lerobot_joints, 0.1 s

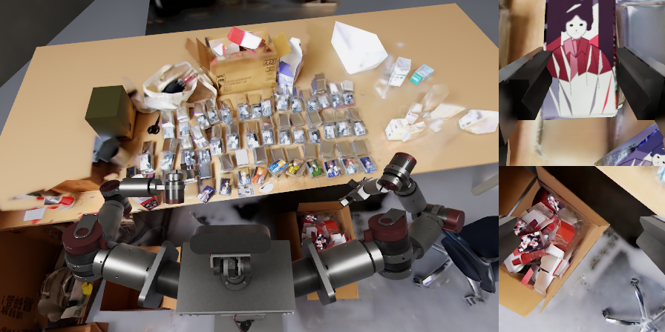R joints 136 -27 -87 -122 84 129 12, 321 -458 145, 31 3 -95, 62 -76 18, 83. L joints 27 69 -15 -103 -36 101 -99, 476 268 65, 49 8 -87, 18 -98 0, 44. Camera -142 -46 1216, 50 1 -87, -1 -100 -2
{"right_j1.pos": 135.5, "right_j2.pos": -27.3, "right_j3.pos": -86.8, "right_j4.pos": -122.3, "right_j5.pos": 84.3, "right_j6.pos": 129.1, "right_j7.pos": 12.4, "right_grip.pos": 100, "left_j1.pos": 27.1, "left_j2.pos": 69.1, "left_j3.pos": -14.7, "left_j4.pos": -103.3, "left_j5.pos": -36.4, "left_j6.pos": 100.7, "left_j7.pos": -98.9, "left_grip.pos": 53}

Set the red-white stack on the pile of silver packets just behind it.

{"right_j1.pos": 135.5, "right_j2.pos": -27.3, "right_j3.pos": -86.8, "right_j4.pos": -122.3, "right_j5.pos": 84.3, "right_j6.pos": 129.1, "right_j7.pos": 12.4, "right_grip.pos": 100, "left_j1.pos": 27.3, "left_j2.pos": 67.4, "left_j3.pos": -14.6, "left_j4.pos": -102.3, "left_j5.pos": -36.3, "left_j6.pos": 97.3, "left_j7.pos": -95.6, "left_grip.pos": 0}
